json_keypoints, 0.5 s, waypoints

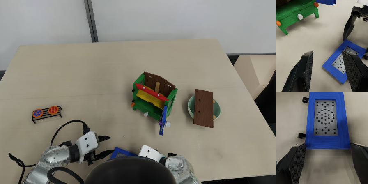R 224 -20 12, 28 71 -65, 93 -37 -1, 59. L 259 77 98, 40 -83 -40, -92 -37 -14, 40. Camera 19 2 671, 63 -3 -78, -2 -100 2
{"right": {"points": [190.9, -104.8, 89.7, 187.5, -5.3, 12.0, 260.6, -34.4, 11.4]}, "left": {"points": [211.6, 175.8, 145.6, 232.0, 65.5, 93.5, 286.8, 87.9, 101.9]}}

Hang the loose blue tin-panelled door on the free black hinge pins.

{"right": {"points": [190.5, -111.0, 124.2, 207.7, -25.2, 39.9, 243.8, -34.0, 46.8]}, "left": {"points": [198.5, 150.3, 159.1, 224.0, 42.0, 108.8, 265.9, 58.7, 114.7]}}
